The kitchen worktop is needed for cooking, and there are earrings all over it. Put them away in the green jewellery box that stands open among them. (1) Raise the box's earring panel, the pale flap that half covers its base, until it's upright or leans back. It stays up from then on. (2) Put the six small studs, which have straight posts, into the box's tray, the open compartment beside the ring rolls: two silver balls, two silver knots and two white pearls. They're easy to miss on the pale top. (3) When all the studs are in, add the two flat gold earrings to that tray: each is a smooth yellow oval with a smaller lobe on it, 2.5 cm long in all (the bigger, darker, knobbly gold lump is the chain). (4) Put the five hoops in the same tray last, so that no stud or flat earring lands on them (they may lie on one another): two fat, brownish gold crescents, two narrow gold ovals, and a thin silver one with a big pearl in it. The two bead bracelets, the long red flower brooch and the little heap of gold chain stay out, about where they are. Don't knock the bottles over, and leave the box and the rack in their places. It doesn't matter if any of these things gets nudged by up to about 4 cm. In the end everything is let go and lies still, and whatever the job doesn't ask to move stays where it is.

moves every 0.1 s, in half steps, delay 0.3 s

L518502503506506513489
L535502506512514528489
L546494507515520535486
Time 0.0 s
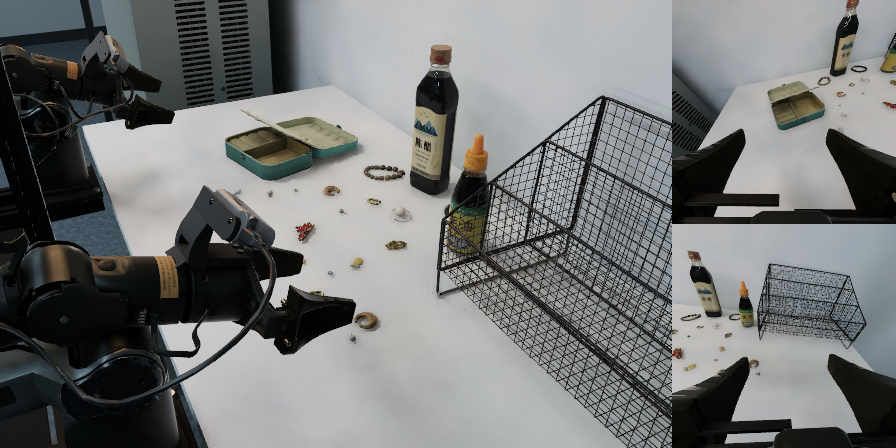C532 R497590371585530543548486414100 L427593502582539542538517409100

L552482507513522536491
L555482509515524535485
L557486510517526535488
L561488509519530534482
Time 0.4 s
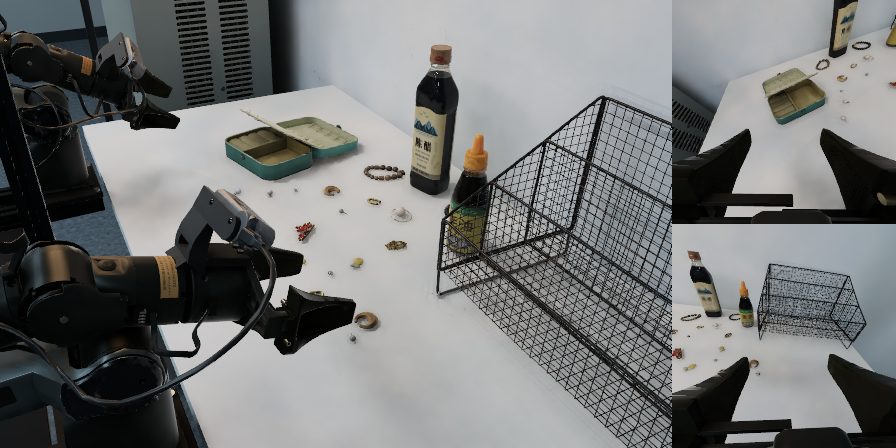C532 R497590371585530543548486414100 L432596502575555537526527407081

L566490510520532532487
L569490508523536529481
L571494508523536527487
L572494510522538525484
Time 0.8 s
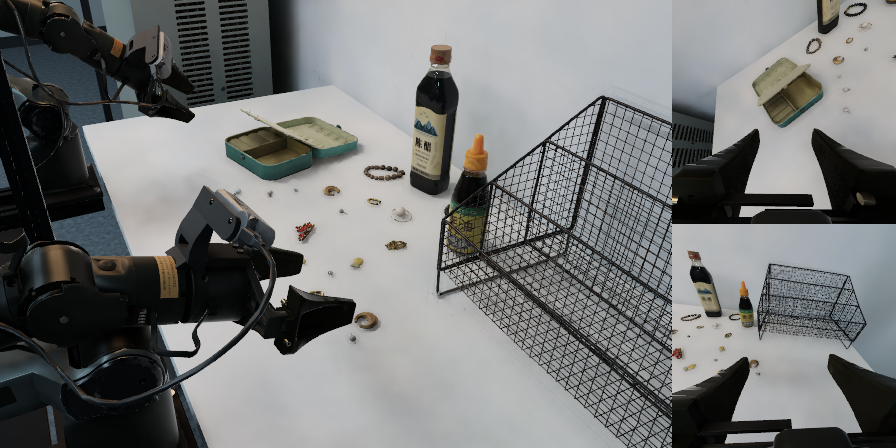C532 R497590371585530543548486414100 L440595504566568532504539408058

L572494510521536523490
L550494506515526514495
L540496503509522516500
L538498501508524519500
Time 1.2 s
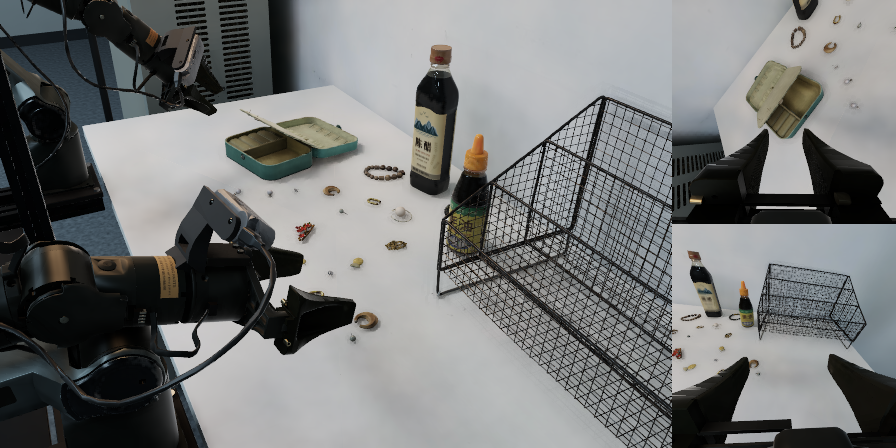C532 R497590371585530543548486414100 L451595506560575528477549416036

L540498501506524519500
L527500500502516512500
L523500501501512510500
L521500502501510510500
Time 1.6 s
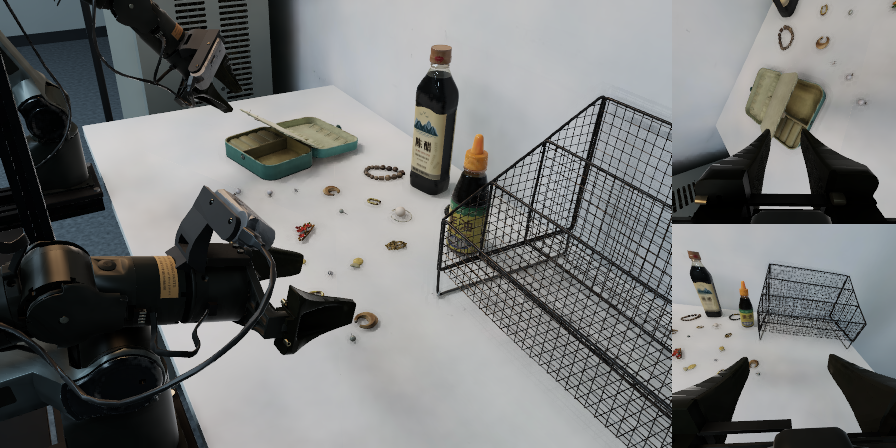C532 R497590371585530543548486414100 L457595507556580524461550423036

L521498502501510510500
L521498502501510510500
L521498502501512510500
L521500502500512508500
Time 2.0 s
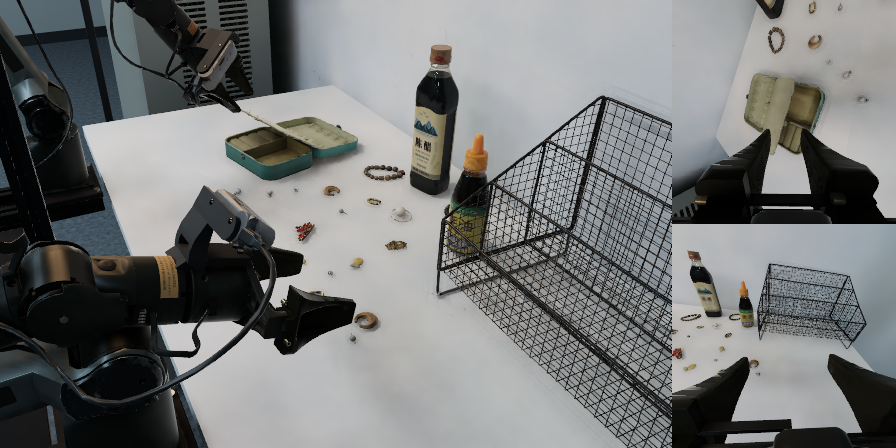C532 R497590371585530543548486414100 L460595507553582521453549426036

L515500502500508506500
L510500499
L506498500
L506498500
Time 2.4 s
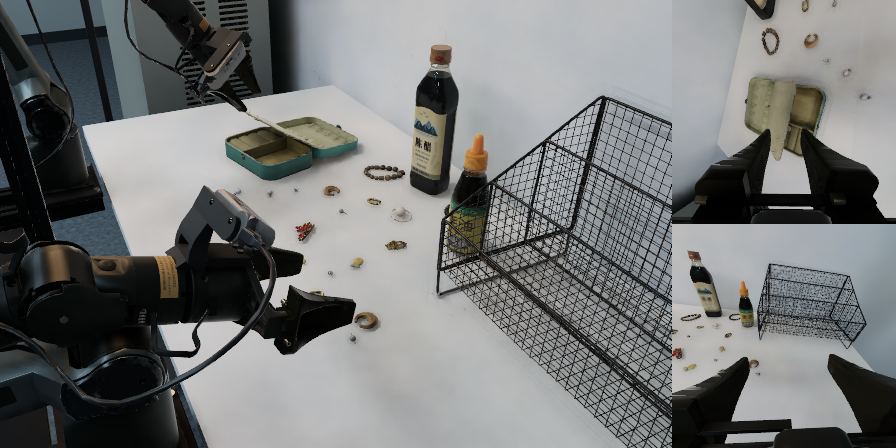C532 R497590371585530543548486414100 L463596508549585518445547431036

L504498499
L504498499
L504498499
L504498499
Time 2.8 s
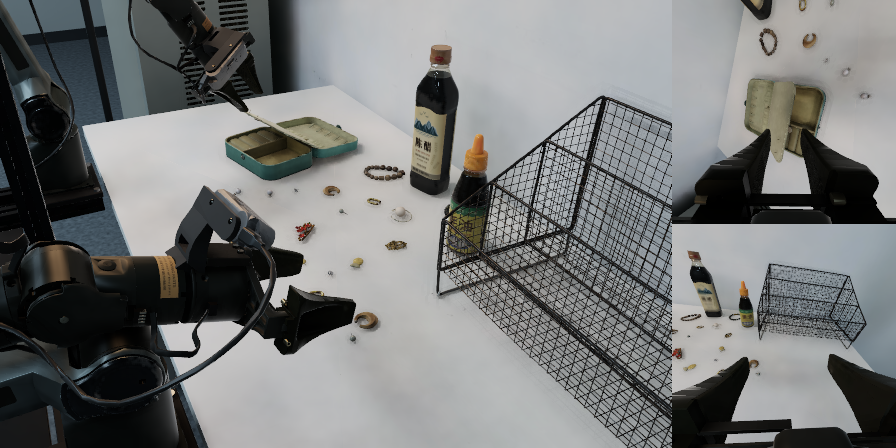C532 R497590371585530543548486414100 L463596508549586518444546431036

L504498499
L504498501
L504498499
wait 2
L518520503
L534542509501498502500
L546556513504496501500
L552556514505496496500
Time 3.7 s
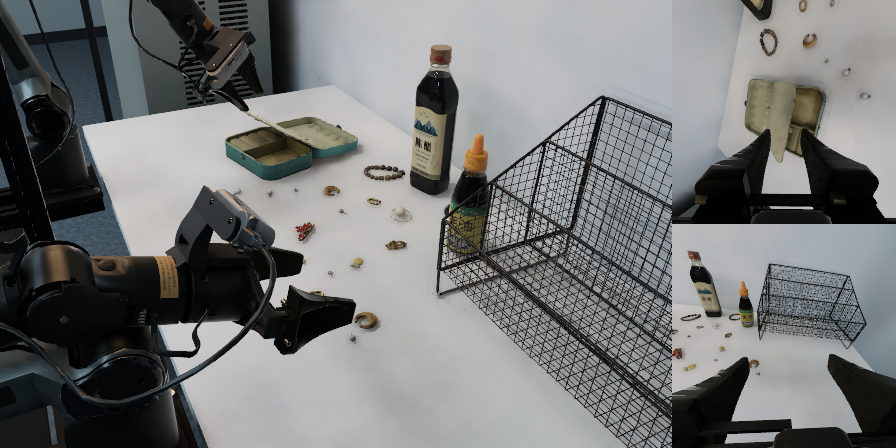C532 R497590371585530543548486414100 L463596508548586518444546431036

L545544512507498494500
L536532510505500494500
L530506510503500495500
L526486509
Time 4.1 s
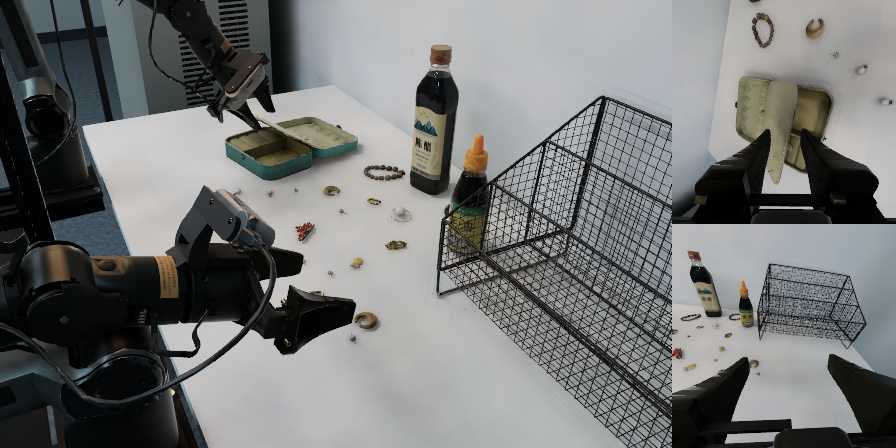C532 R497590371585530543548486414100 L469607510545587520445545430036

L529464514
L529454519499500496500
L532452524
L536454529497498497500
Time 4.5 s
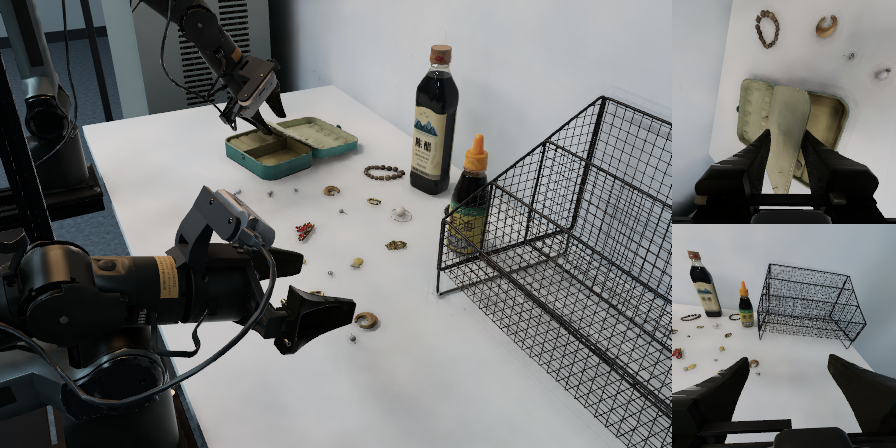C532 R497590371585530543548486414100 L473607512547586521445546430036

L539462534
L542468535496498499500
L545478539
L547484540498496499500
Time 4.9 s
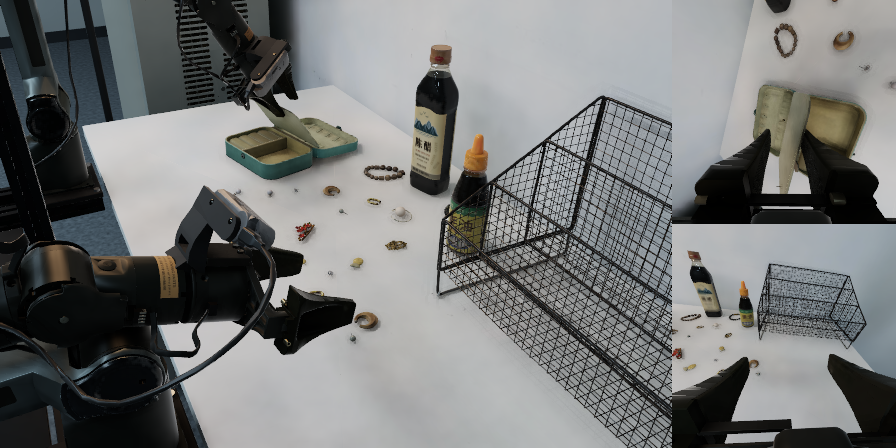C532 R497590371585530543548486414100 L479599516548586520446546429036

L550494541
L550502541498496499500
L545510539498496501500
L541516534
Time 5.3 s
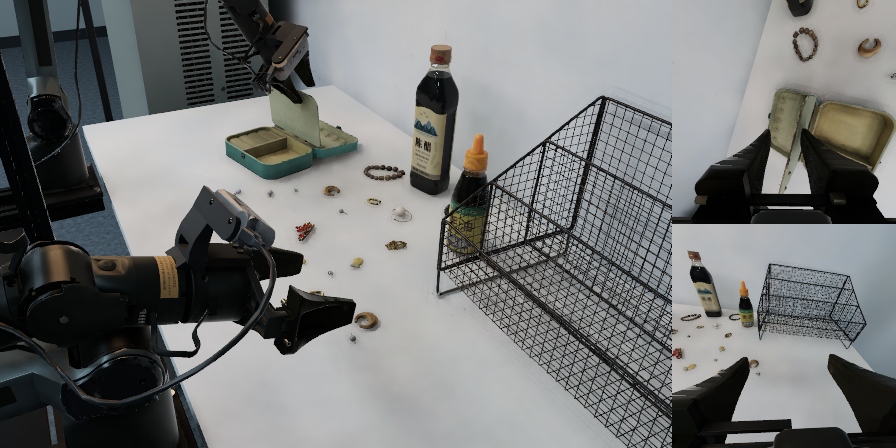C532 R497590371585530543548486414100 L488597523547586519448545428036

L518498518
L497480505
L475454493
L465432488
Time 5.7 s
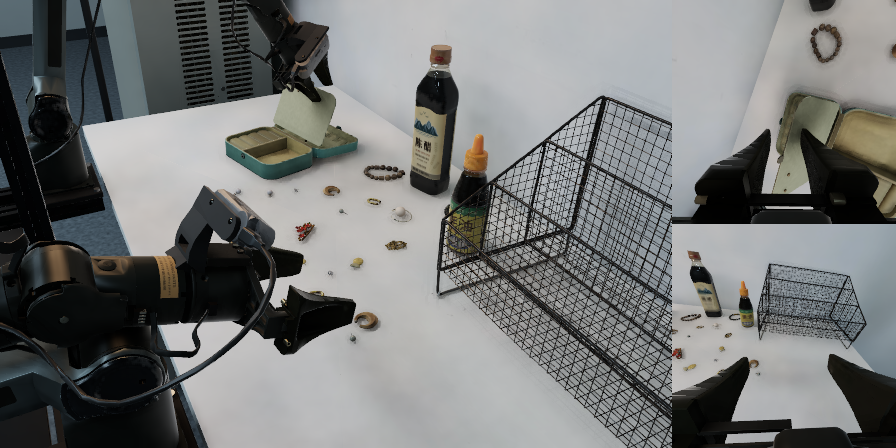C532 R497590371585530543548486414100 L494599528546586519449544426036

L458456471492488500500
L454494457481476506500
L456528444472468511500
L460540435469466514500
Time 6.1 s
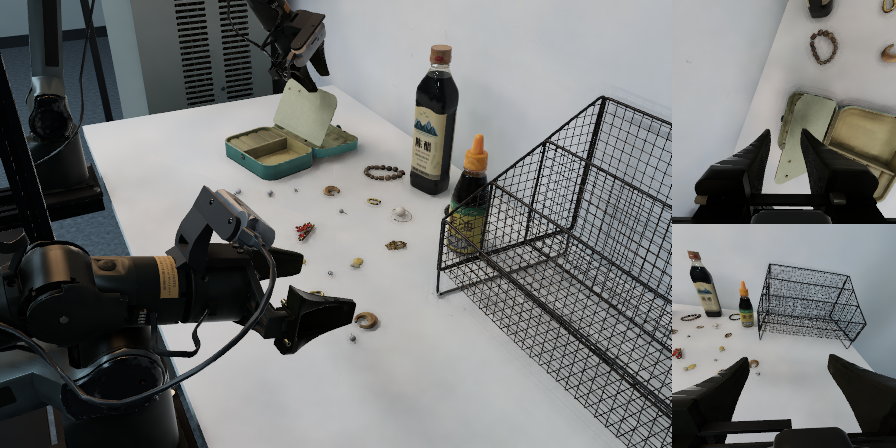C532 R497590371585530543548486414100 L491591526547586519450543425036

L469540430469466515500
L474540428471468515500
L482540426474468518495
L486546427475468520495
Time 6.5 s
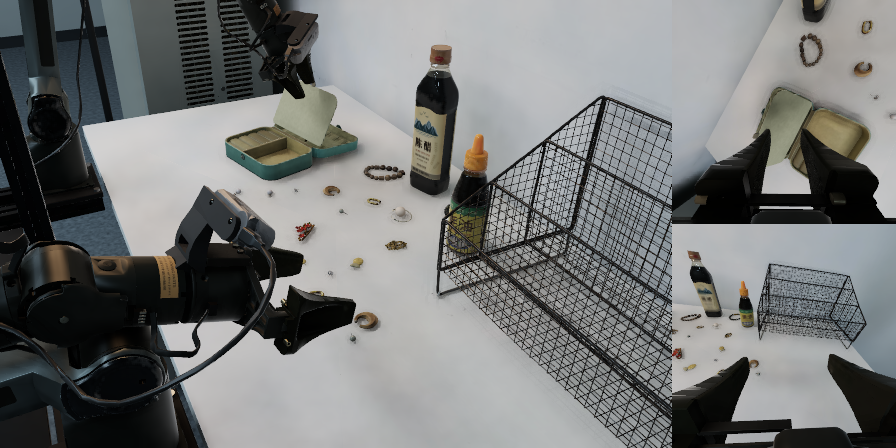C532 R497590371585530543548486414100 L485596518539591513462529412036

L488550426478468523500
L495548428480468523500
L500542429484466522500
L502540430487468520500
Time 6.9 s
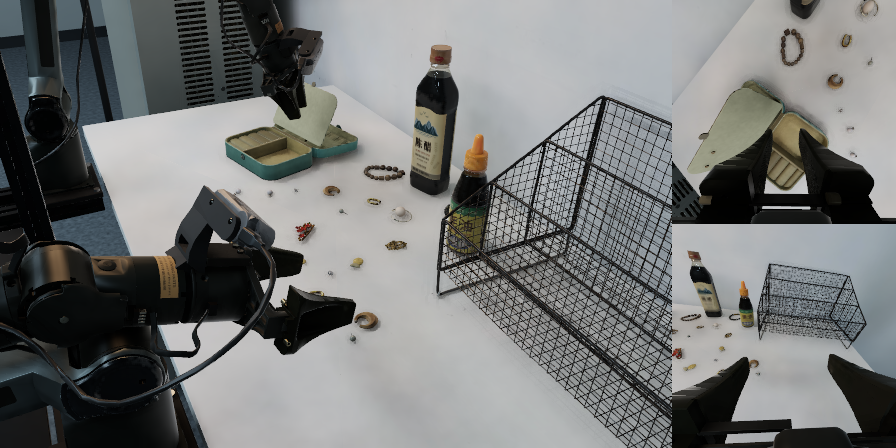C532 R497590371585530543548486414100 L482603504526596504479510403031

L501526454492478515500
L501524460494480514500
L501522462496482514500
L501522460496480514500
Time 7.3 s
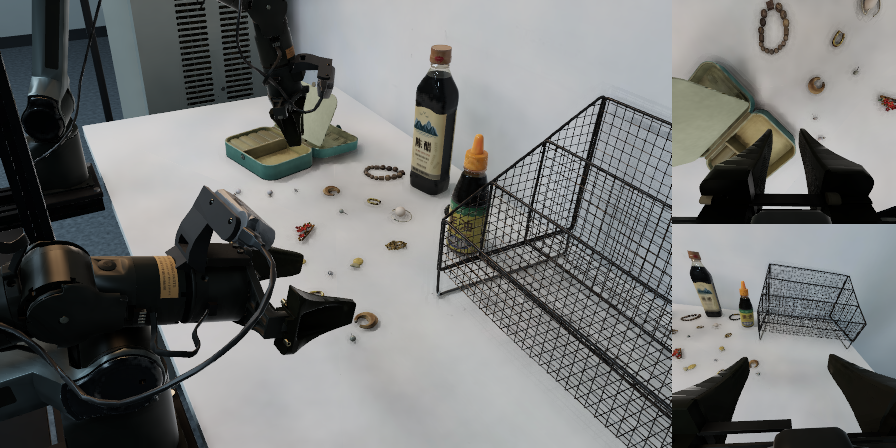C532 R497590371585530543548486414100 L482610493514599500496500400031

L497516470499486511500
L499512475500488508500
L500510479500492508500
L501510481500492506500
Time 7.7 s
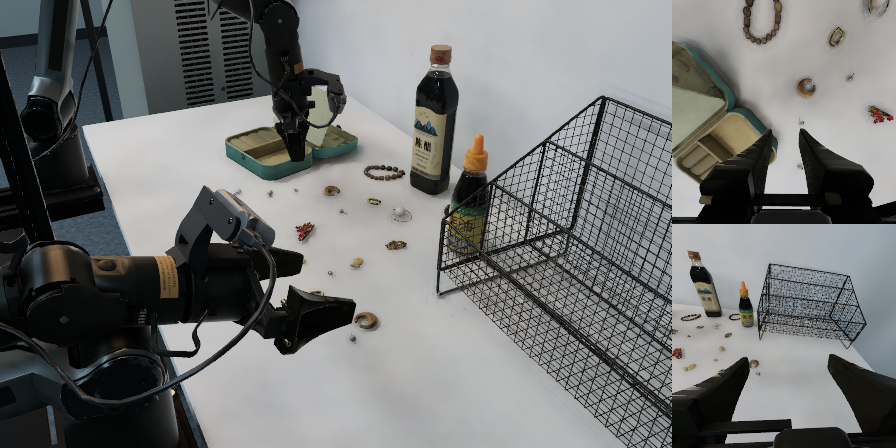C532 R497590371585530543548486414100 L483614487508600498506498400031

L499510482500494506500
L499510484500494506500
L499508484502494506500
L499508484502494506500
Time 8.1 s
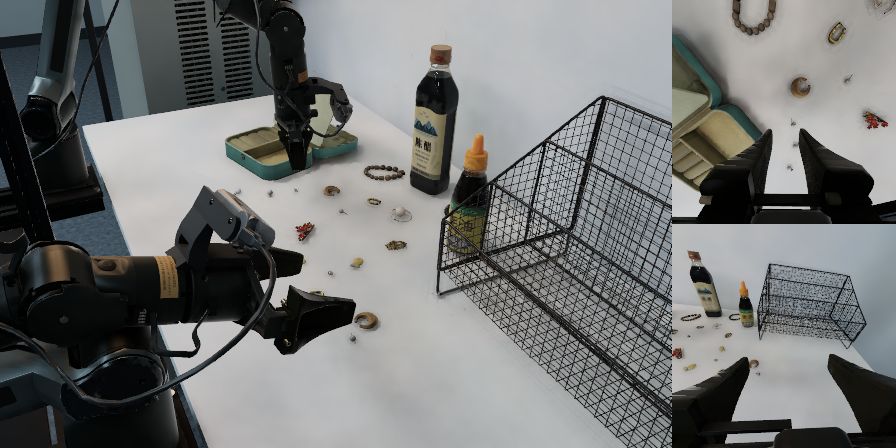C532 R497590371585530543548486414100 L483615484504600498511497401031

L498506488501494504500
L498502492
hold
hold
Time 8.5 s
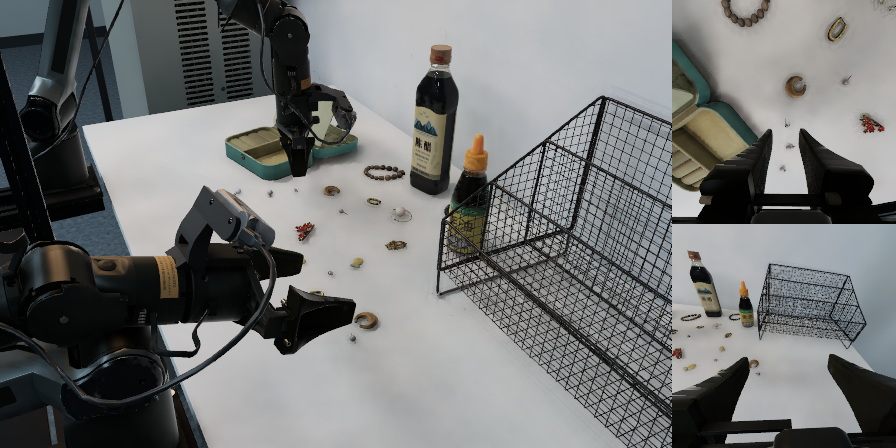C532 R497590371585530543548486414100 L483617482502600498515498401031

hold
L498516499
L498532499
L498530501
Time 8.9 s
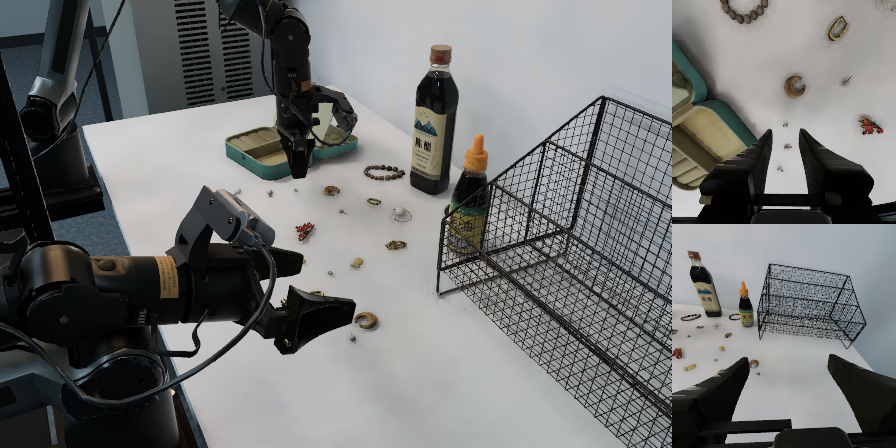C532 R497590371585530543548486414100 L483617482502600498516498401031

L496534501
L498534501
L498532501
L498530501
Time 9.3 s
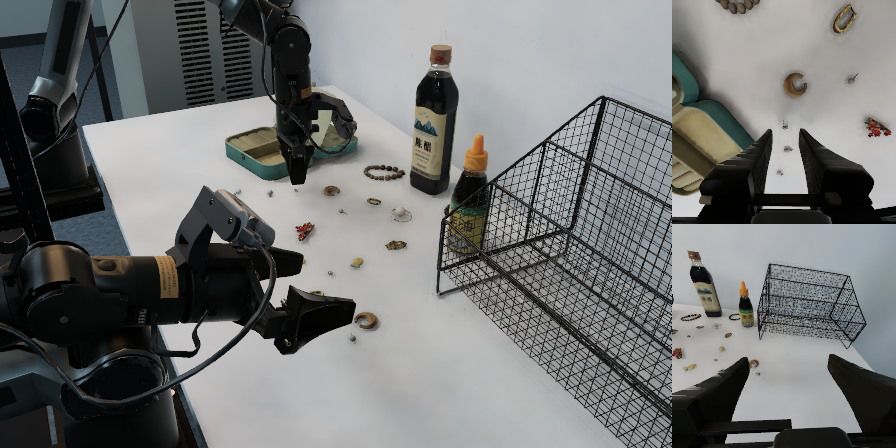C532 R497590371585530543548486414100 L482620481500600498516498401031

L498526499
L499524498
L499520498
L498518499500502500495
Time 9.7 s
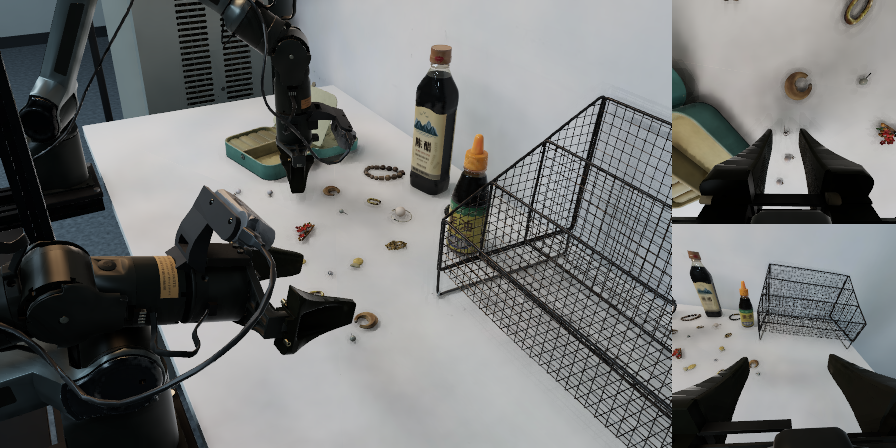C532 R497590371585530543548486414100 L482624482500600498516498401031

L498516501500502500495
L498510501500502500492
L498508501500502500492
L496506501500502500492
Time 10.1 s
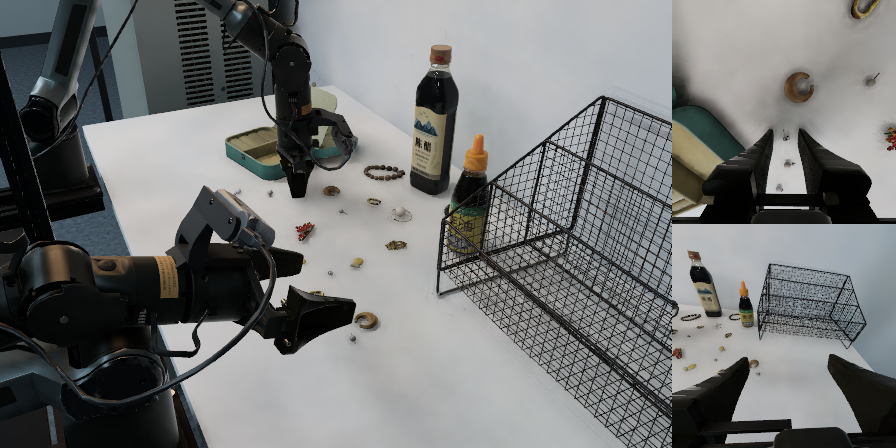C532 R497590371585530543548486414100 L482626481500600499516498401027

L496504501500500500492
L496504501500500500492
L496504501500502500494
L497504503500502500495
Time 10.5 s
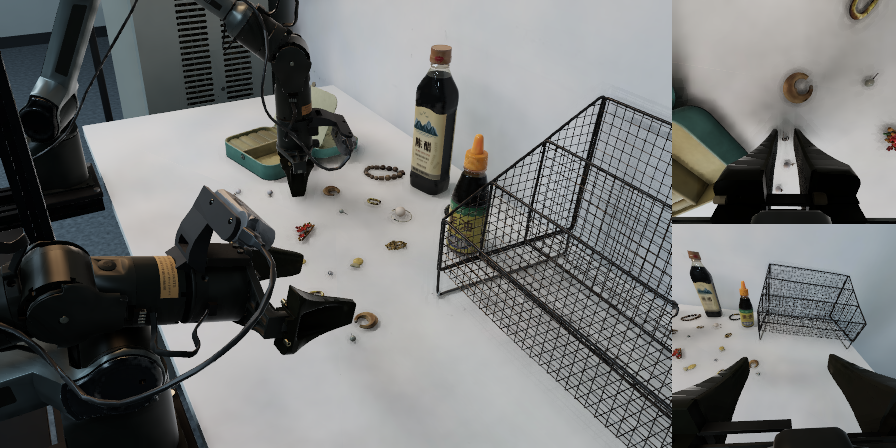C532 R497590371585530543548486414100 L482626481500600499516498401017

L497504503500502500495
L496504501500502500495
L496504501500502500495
L497506503500502500495
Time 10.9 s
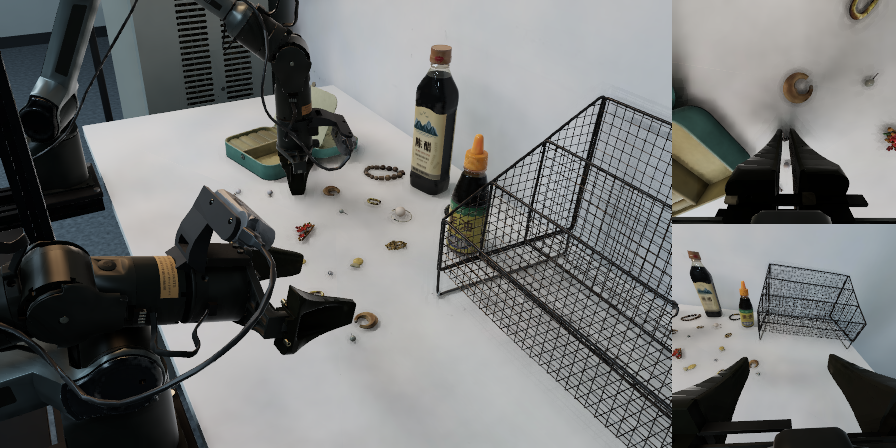C532 R497590371585530543548486414100 L482626481500600499516498401007

L497504503500502500506
L496504501
L496504501
L497504503
L497504503
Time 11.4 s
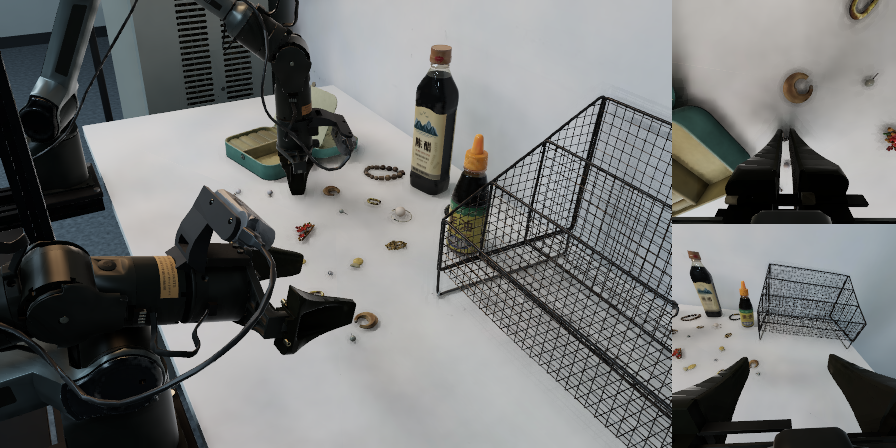C532 R497590371585530543548486414100 L482626481500600499516498401007

L497504503
L496480501499498498500
L496456501501494498500
L497432503500486494500
L498414507500480492500
L496418528499472490500
L492430550499464490500
L486454573499456490500
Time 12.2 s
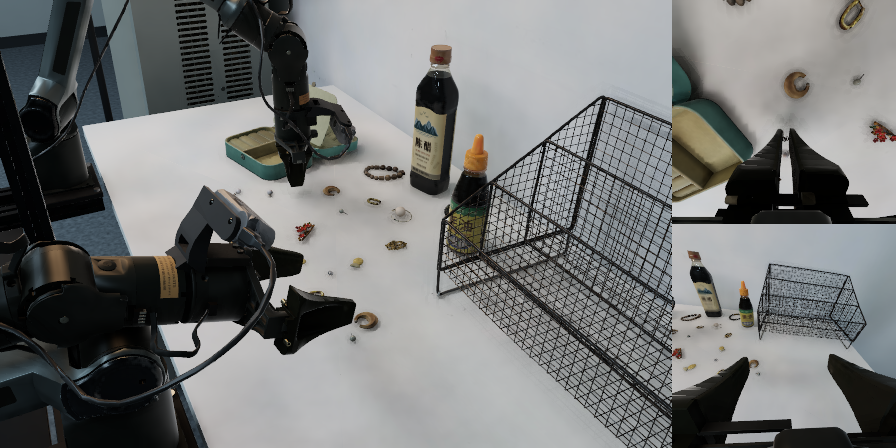C532 R497590371585530543548486414100 L482620481502600498520498402007

L481474583500454492500
L478494586500452492500
L478504586500452492500
L483516582500452487500
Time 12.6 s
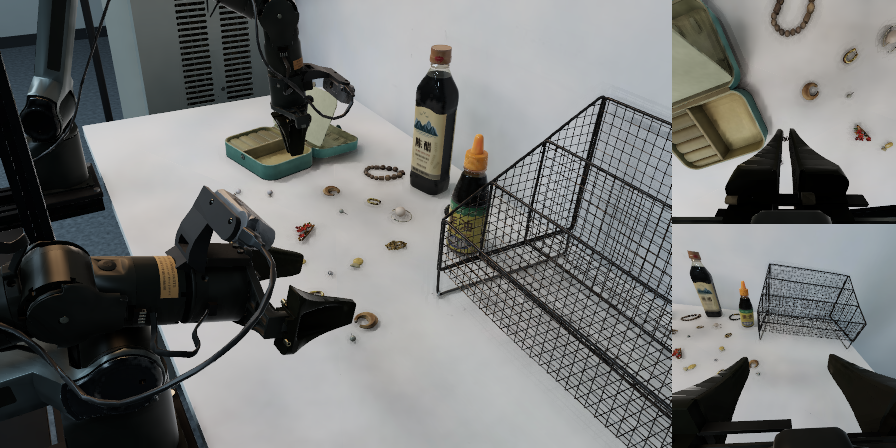C532 R497590371585530543548486414100 L481610489508600499538496408007

L486526579500454487500
L492544557500462487500
L496558537500470487500
L501558518501480489500
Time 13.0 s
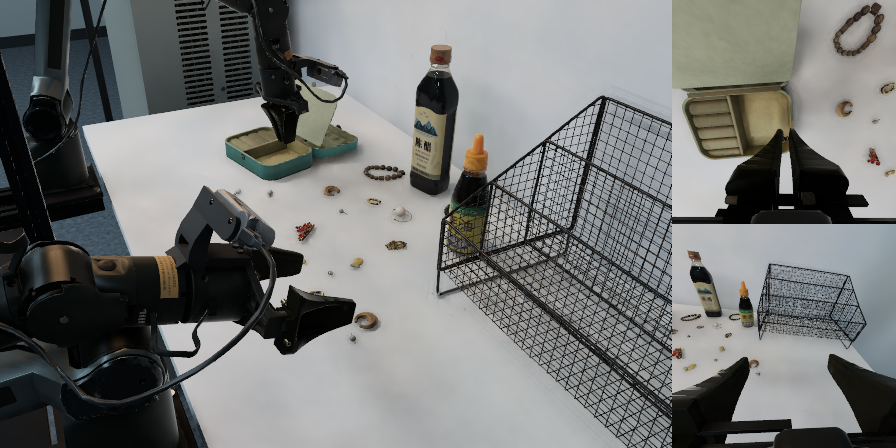C532 R497590371585530543548486414100 L477613503511599502563494423007

L502550508500488494500
L503528503499494496514
L502514501499496496510
L502506499
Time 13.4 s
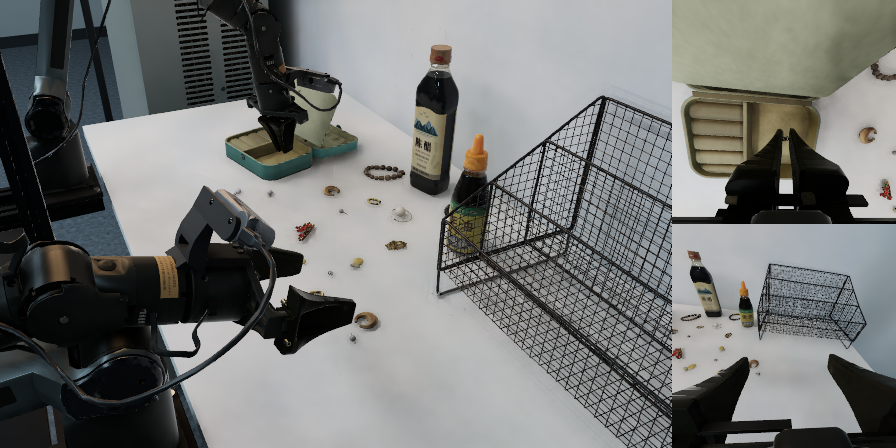C532 R497590371585530543548486414100 L476621508515599504571492431007

L501504502
hold
hold
L500476500
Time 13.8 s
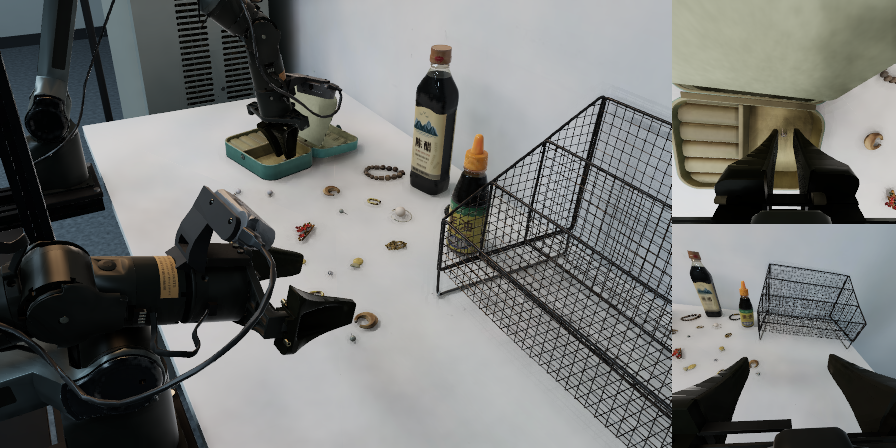C532 R497590371585530543548486414100 L476622508516599505572492431017

L500450500
L495432485500502500500
L495422470500506500500
L492442446496494501506
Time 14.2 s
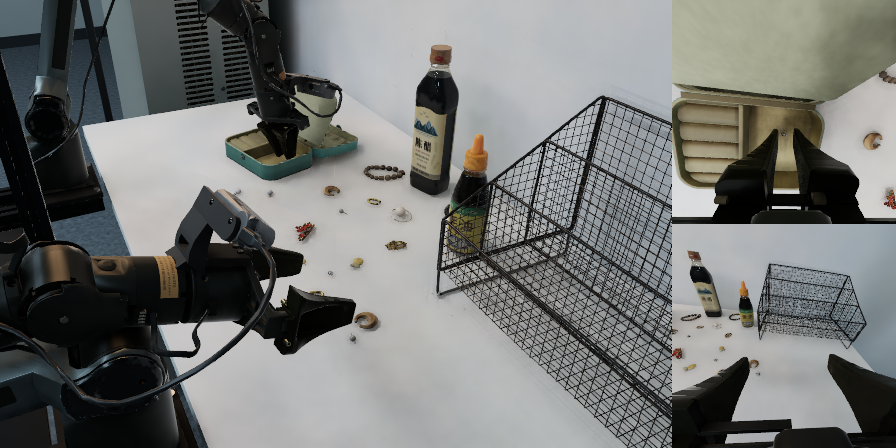C532 R497590371585530543548486414100 L476621508517599505572491431017

L490462426491482505506
L489476420490474507500
L486486419491468511505
L487492420493466511505
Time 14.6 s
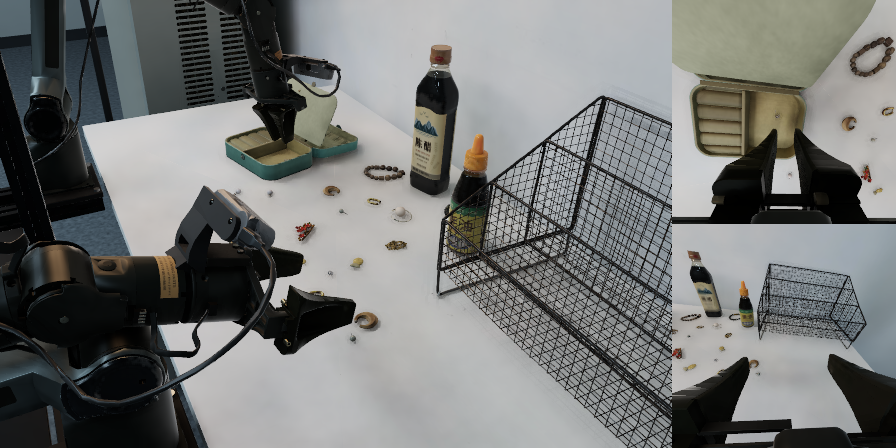C532 R497590371585530543548486414100 L475612500515599502574490434022

L490494447496474507500
L493498456498476507500
L494502460498478507500
L494504458498476507500
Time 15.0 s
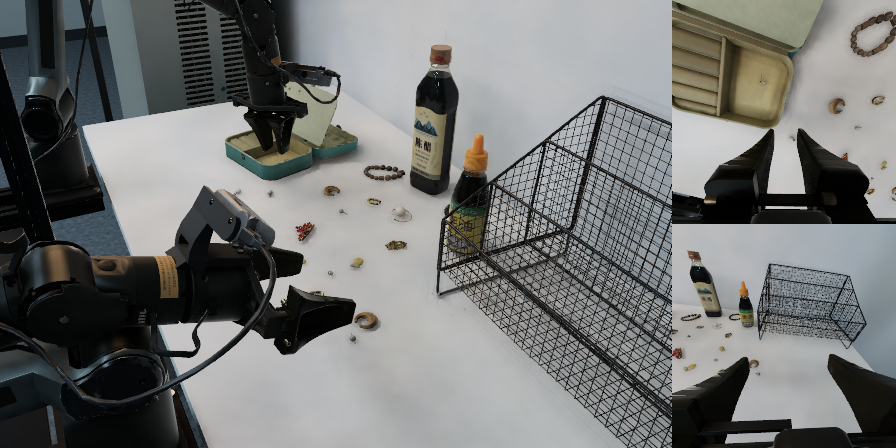C532 R497590371585530543548486414100 L473611487509600499585492448027

L496506466500482506500
L497512476500482506500
L498514486499484504500
L499514490501486504500
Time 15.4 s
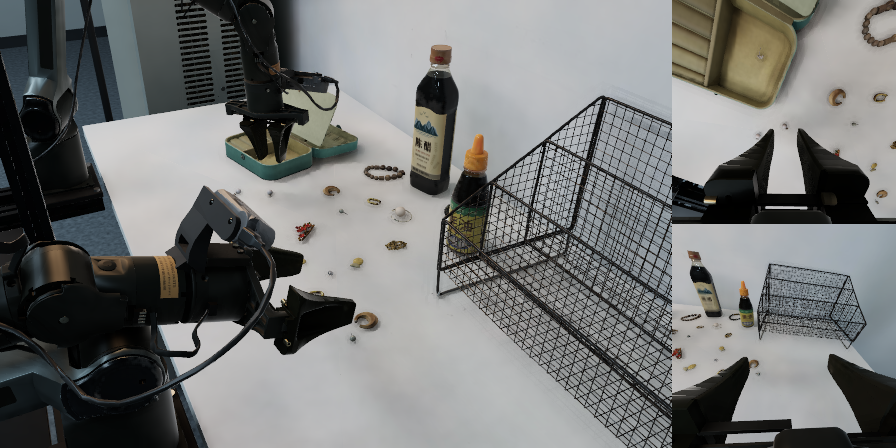C532 R497590371585530543548486414100 L472612481506600499591494459027

L500514492501486504500
L498516492501488504500
L498516494501488504500
L500516494501488504500
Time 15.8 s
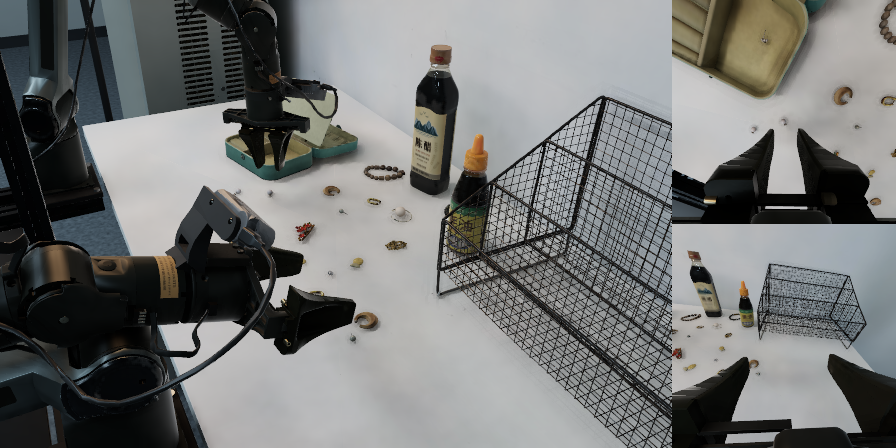C532 R497590371585530543548486414100 L472614479503600499594496467027

L501510496501492502500
L501506498
hold
hold
